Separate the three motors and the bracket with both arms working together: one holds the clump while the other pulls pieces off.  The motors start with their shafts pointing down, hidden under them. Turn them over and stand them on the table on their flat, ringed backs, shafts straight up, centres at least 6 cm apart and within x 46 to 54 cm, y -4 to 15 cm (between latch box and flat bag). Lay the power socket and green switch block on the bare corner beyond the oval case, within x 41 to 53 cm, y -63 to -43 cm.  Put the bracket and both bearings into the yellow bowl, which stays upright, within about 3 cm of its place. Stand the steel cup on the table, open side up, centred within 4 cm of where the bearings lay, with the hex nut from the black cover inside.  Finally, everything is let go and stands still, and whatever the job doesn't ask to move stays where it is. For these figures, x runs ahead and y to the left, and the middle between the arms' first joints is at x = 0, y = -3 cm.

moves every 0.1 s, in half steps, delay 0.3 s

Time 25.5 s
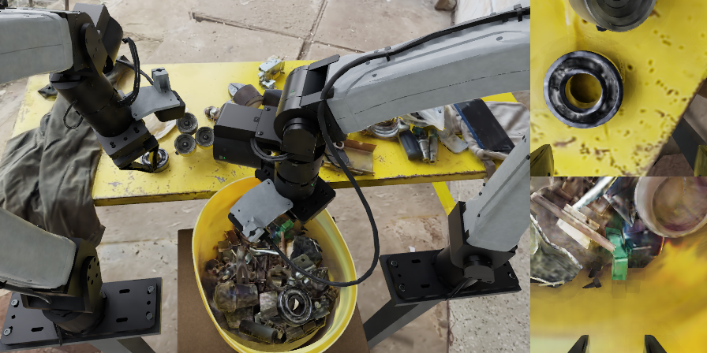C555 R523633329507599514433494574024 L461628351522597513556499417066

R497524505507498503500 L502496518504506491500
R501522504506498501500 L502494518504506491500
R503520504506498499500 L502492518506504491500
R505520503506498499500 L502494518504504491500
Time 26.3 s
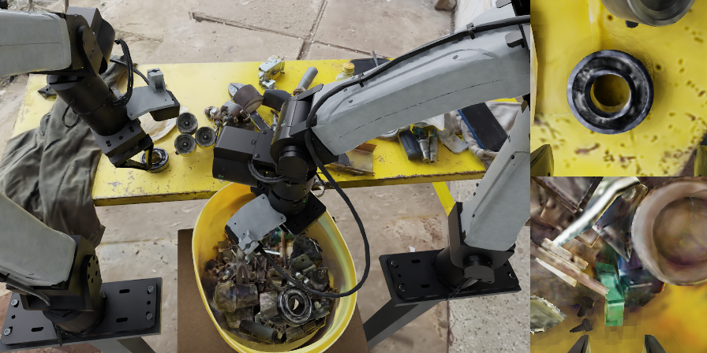C555 R522642329504599515433492574024 L458631354522597514555499417066

R506502501505498497500 L507486513504504491500
R507500503506498499500 L508488511504504491500
R507498503506498499500 L508488511504504491500
R507500503506498499500 L506490509503504493500
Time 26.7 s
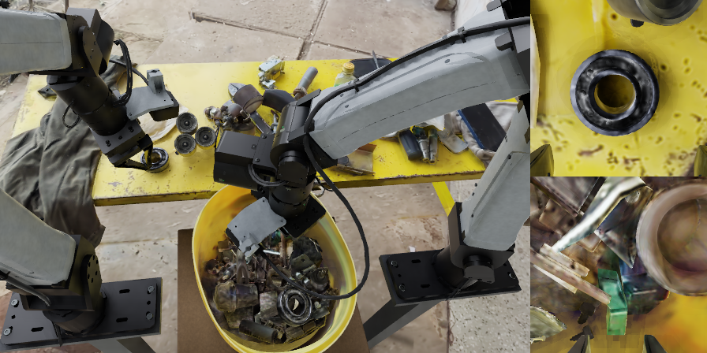C555 R522644329505599515433492574024 L458631354522597514555499417066

R504498501 L505492505
L502496502
R500496502
hold
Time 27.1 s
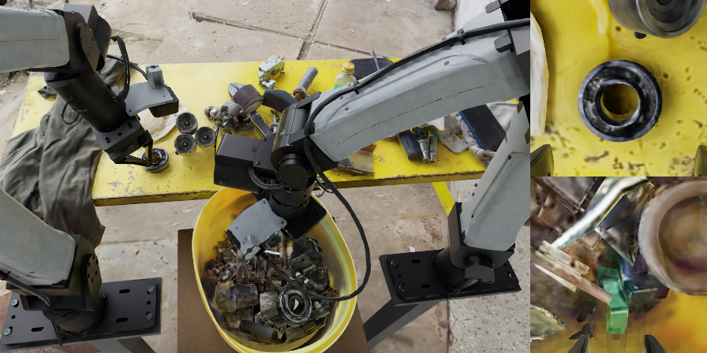C555 R522644329505598517433491573024 L459630356525596515554499416066

hold
R498496500
R498496500
R501510504 L504520501
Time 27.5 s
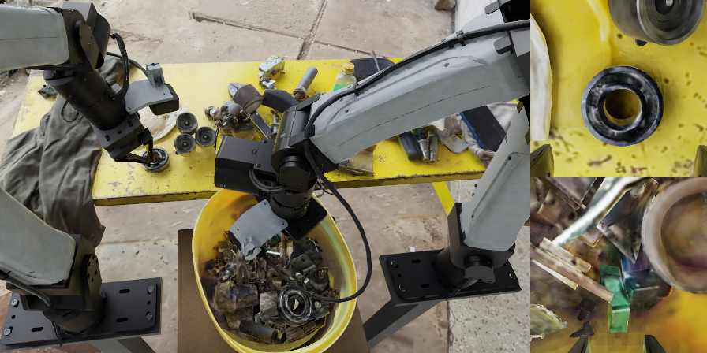C555 R523644329506598518432490573024 L459629356526595516553500415066

R504522507502502502500 L507534505
R504530509 L509544506
R502530510 L509544502
R498530511504500499500 L511538502
R502530510 L511532502
R504530511 L511530502
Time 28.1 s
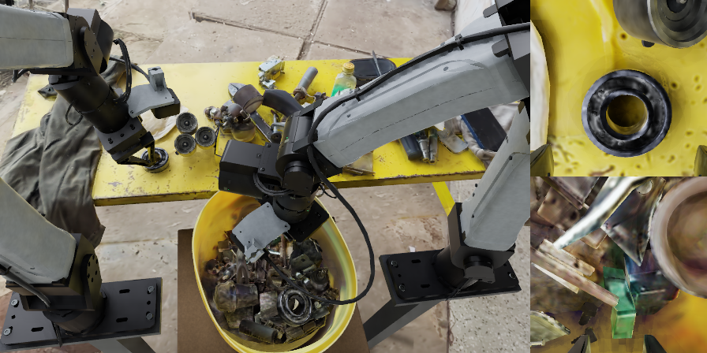C555 R523646329505598519432489573024 L459633357526595515553498415066

R504528509 L508528498
R504526509 L508528498
R506528509501500496500 L508528498
R507524507 L507524494
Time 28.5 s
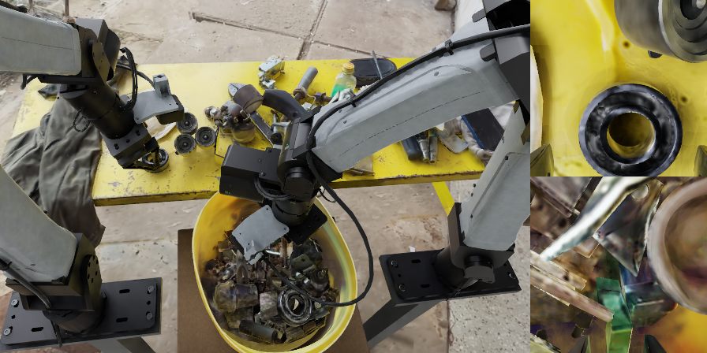C555 R523648330503598520433487573024 L460637358527595515553499415066

R507520507 L507518493
R505516505 L504514491
R505514505 L504512491
R507514505 L504512489
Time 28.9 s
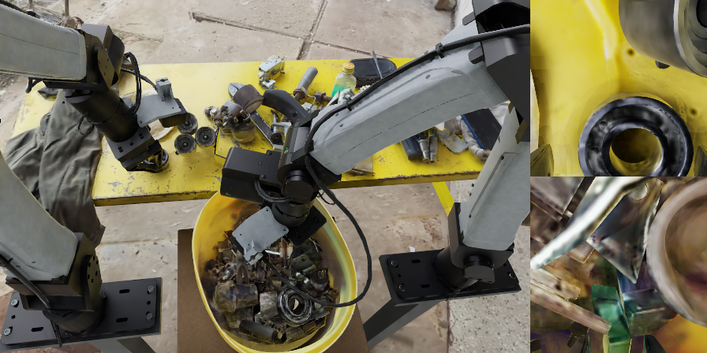C555 R523650331503598521433486573024 L461639359527595516553499415066

R507514505 L504512489
R507512503 L502510491
R502506502 L499506496
L498504498
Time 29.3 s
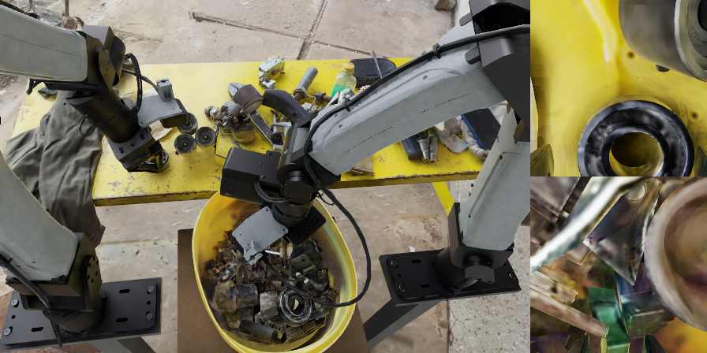C555 R523651331503598521433486573024 L461640359527595516553499415066

hold
R500500500500500500476 L498500500500500502460
R500500500500500500476 L500500500500500500460
R500500500500502500490 L500500500500500500460
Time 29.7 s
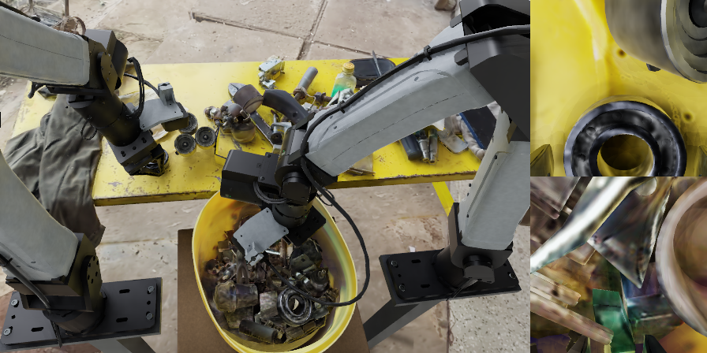C555 R524652331505598521433488573024 L462641358526595515554499416066

R500500500500502500490 L500500500500500500460
R500500500500502500490 L500500500500500500460
R502500498 L500494500
R505500497500506500490 L500488500
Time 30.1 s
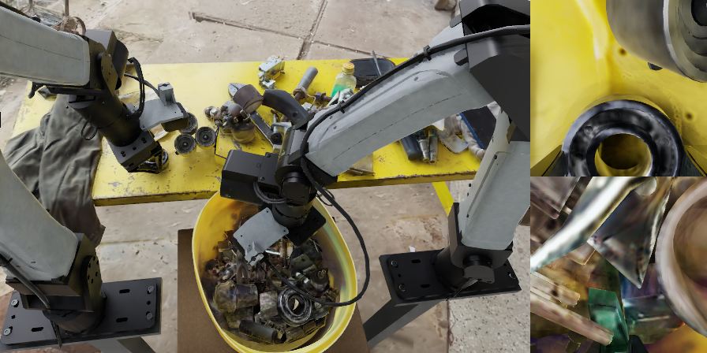C555 R524652331505598521433488573011 L461641358526595515554499416051

R507498496500508500490 L500482500
R511498494500510500490 L500476502
R513498493500512500490 L500472502
R514496491500512500490 L501466504
R518496490500512500490 L502460508
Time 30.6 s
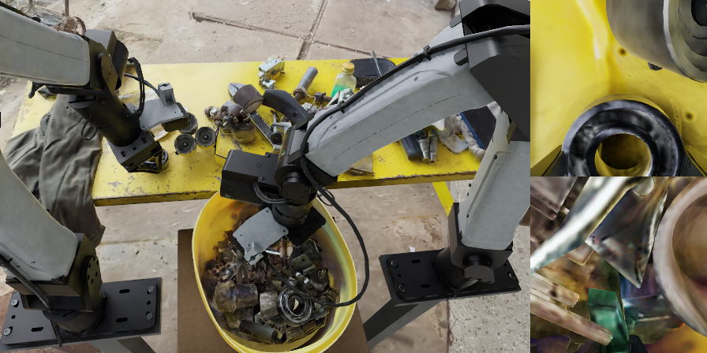C555 R524652331505598521433488574011 L461641358526595515554499416051

R520496490500512500490 L502456512506500499490
R524496489502512498490 L501456514508500498490
R526494488501512496490 L500456512508500498490
R530494488501512496490 L502456512506500499490
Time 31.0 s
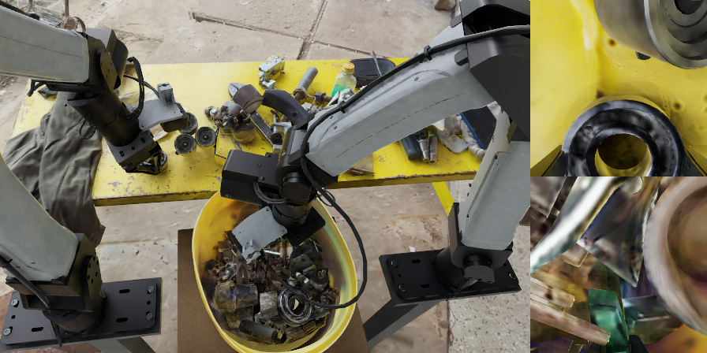C555 R524652331505598521438486577011 L461640356525596513554497416051

R532494487499512496490 L502456512506500499490
R532490487499512494490 L501456514506500499490
R530486488499510494490 L502456512506500499490
R529478490501508494490 L502456510508500498490
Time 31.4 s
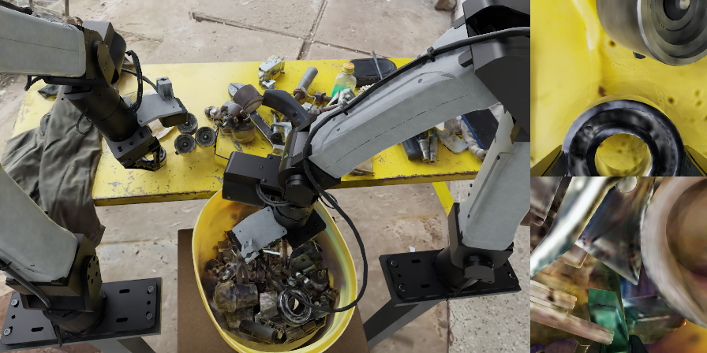C555 R524652331504598522442485580011 L461637356525596513554497416051

R527470490501504494490 L502454510508500498490
R521462494 L502454510508500498490
R518454496 L502454512506500499490
R514442499 L502456512506500499490
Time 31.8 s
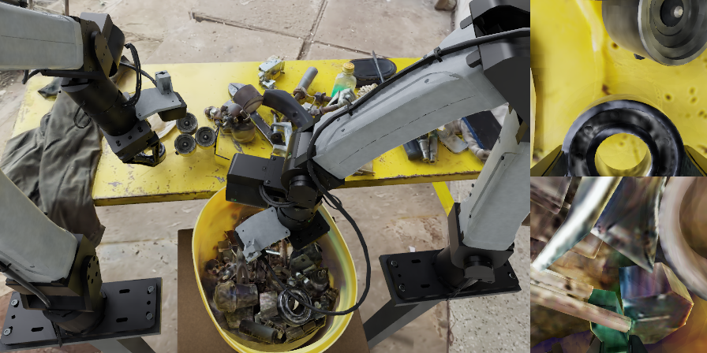C555 R526651330506598521445486583011 L461634357525596513554497416051

R510430500 L502456512506500499490
R509402496 L502456510508500498490
R507376493 L502458510508500498490
R495364495507500507490 L502460510508500498490
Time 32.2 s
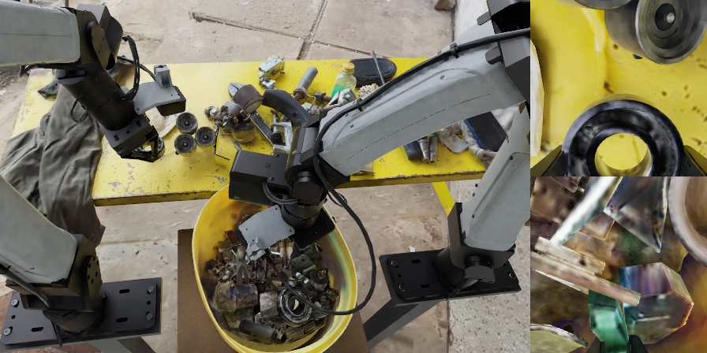C555 R528649329508598520446487583011 L461631357525596513554497416051

R491374494508500511490 L502462510508500498490
R509416486 L502464510508500498490
R525448485500502490490 L502464510508500498490
R521454485498500492490 L502466512508500498490
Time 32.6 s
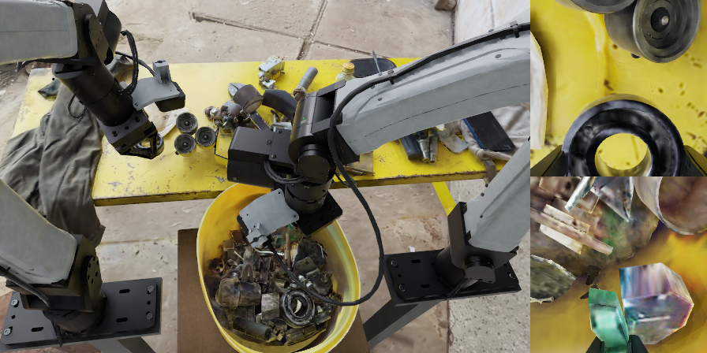C555 R527634329506598521446486583011 L461629357525596513554497416051

R510452488 L503466514508500498490
R506456491 L502468512508500498490
R504458489 L502468512508500498490
R502460489 L502470512508502498490
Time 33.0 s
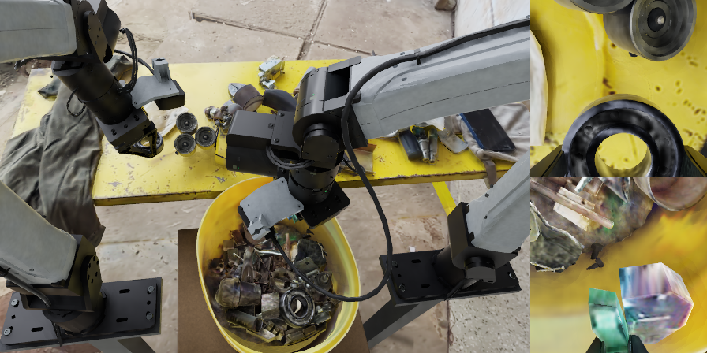C555 R528627327509597521446487583011 L461628357525596512554497416051

R500460490 L502468512508502498490
R500460490501500506490 L502468512508500498490
R500464492501500506490 L502470512508500498490
R500470492501500506490 L502472512508502498490
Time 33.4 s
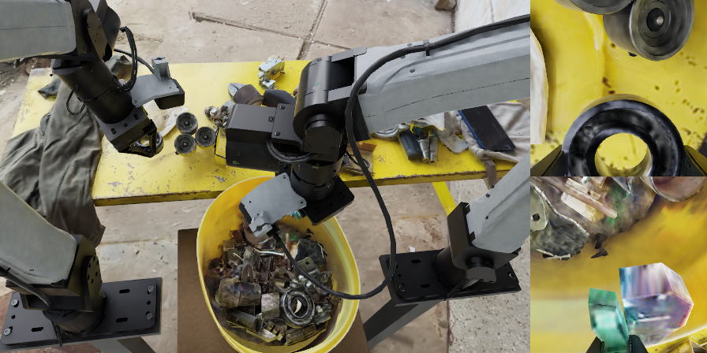C555 R529624327511597521445488583011 L461627357525596512554496416051

R501474494501500506490 L502472512510502498490
R499478494501500506490 L502476512508502498490
R497478495502500508490 L501484506
R497478495502500508490 L503494504
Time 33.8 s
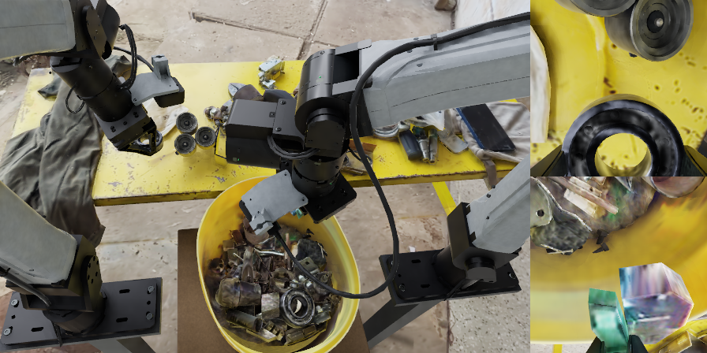C555 R529622326511597521446488583011 L461626357525596513554497416051

R497480495501500506490 L502500500
R498488498
hold
hold
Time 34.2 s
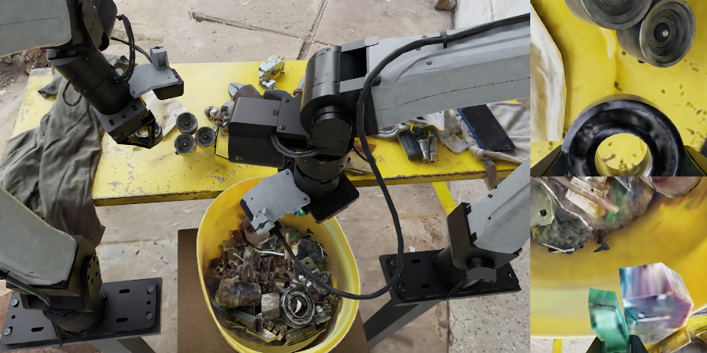C555 R529620326509597521446487583011 L461623358525595516554499416051

hold
hold
hold
R519490521500504500490 L509498486
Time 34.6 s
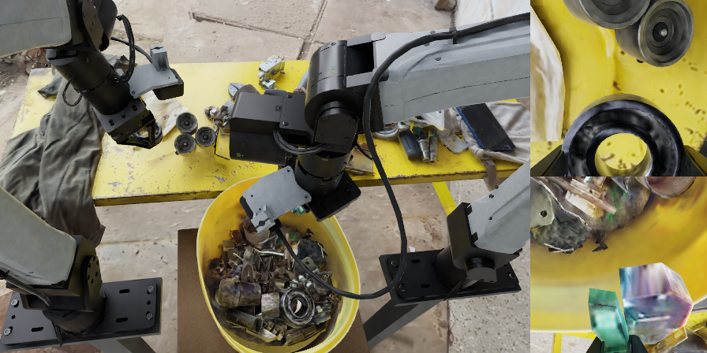C555 R529619326508597521446486583011 L461623358525595515554499416051

R537478541500510500490 L521494471500504500490
R553466557500512500490 L530492457
R546474546500508498490 L522498457
R550476543499504496490 L518506451494500501490
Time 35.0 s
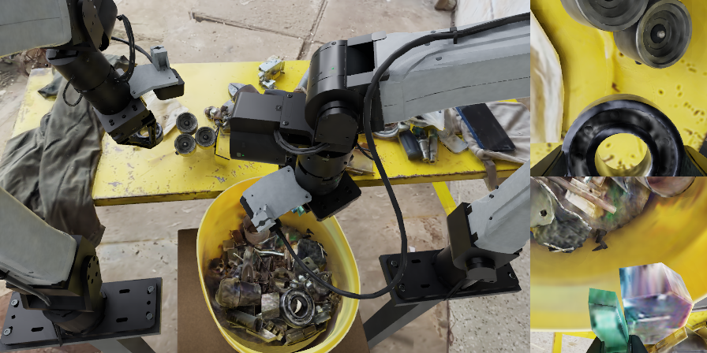C555 R529618326508597521447486584011 L462623358526595516553500415051

R551478547499504494490 L518508449492498502490
R556470556499508496490 L525508444492500502490
R543474542 L517506456495498503490
R541474542500502498490 L515510456495498503490
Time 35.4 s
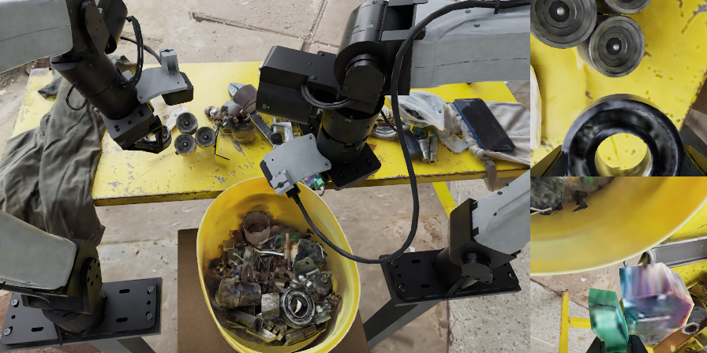C555 R536613335508597521454485588011 L467620353527595517549501413051

R547478549498502498490 L517512452493498504490
R555476560498506498490 L519514445493498506490
R540480545 L510512457495496505490
R537482541498500500490 L508514460495494505490
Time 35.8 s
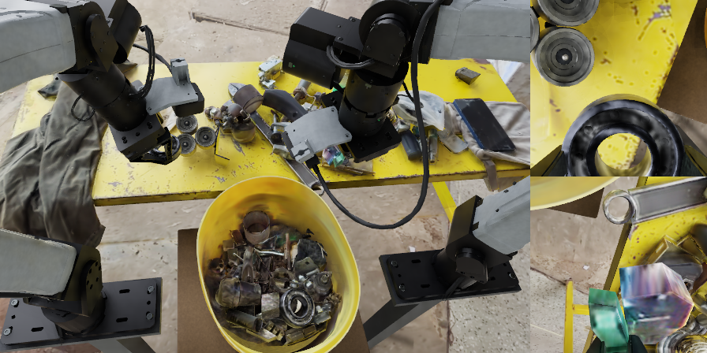C555 R544609343511597521461485591011 L471619347529594516545501411051

R542486546498500500490 L510516457495494507490
R553486560498506500490 L518518449495498507490
R538488545 L508516462495496507490
R534492544498500502490 L507516464495494507490
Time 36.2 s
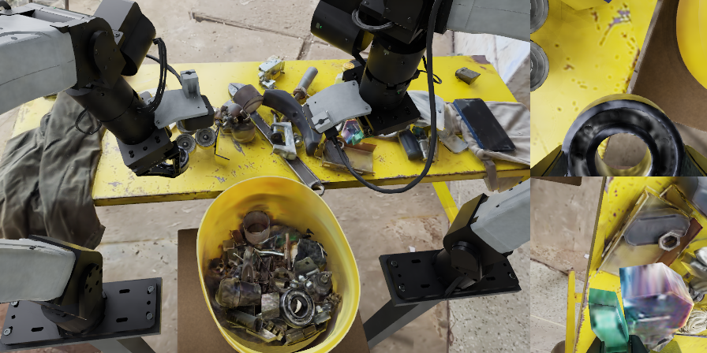C555 R551607350512597520466485593011 L475619341530594515543500410051

R537498550496500501490 L508518462495492507490
R548500564496504501490 L517518452495496507490
R534502554 L507516464495492507490
R530504555498500502490 L506516468497492507490
